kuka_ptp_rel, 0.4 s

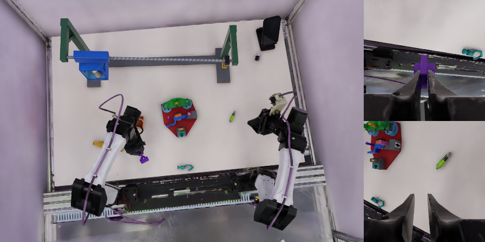R joints -25 60 50 -50 -44 -12, 240 -289 184, 62 49 -61, 18 -85 -49, 20. L joints -25 86 65 -73 8 -44, 171 170 125, -13 -11 -99, 33 -94 6, 8. Camera 40 21 1391, 19 -3 -98, -10 -99 1

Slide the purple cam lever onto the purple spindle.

L: PTP_REL {A1 -4.25, A2 9.11, A3 11.29, A4 1.51, A5 -3.31, A6 0.19}
L: GRIP(0.0)
